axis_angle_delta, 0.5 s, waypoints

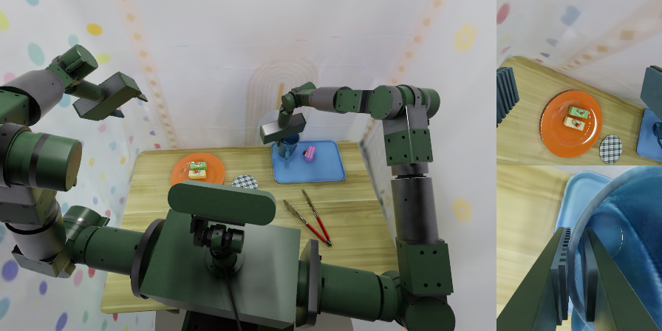R 552 -71 123, 24 3 -97, 47 -88 9, 7. L 424 400 364, 59 -2 -81, 50 -78 38, 86. Camera -122 -66 949, 55 10 -83, 17 -99 0

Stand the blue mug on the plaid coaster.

right position: -12.4 11.2 0.2; rotation: 0.13 0.17 0.98 2.1; gripper: 0.0
left position: -0.1 -0.2 0.0
